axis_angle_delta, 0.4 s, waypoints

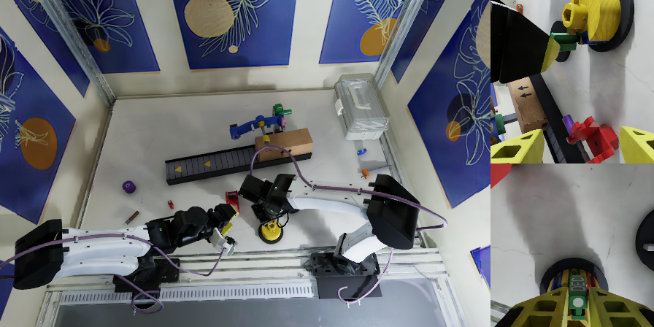R 150 -77 79, 21 8 -97, 40 -91 1, 12. L 130 35 102, 44 -72 -53, -37 40 -84, 50. Camera -196 -23 941, 53 1 -85, -3 -100 -3

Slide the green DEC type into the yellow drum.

right position: 0.2 0.3 0.2; rotation: 0.72 -0.38 -0.58 1.8; gripper: 0.0
left position: 0.0 0.0 0.0
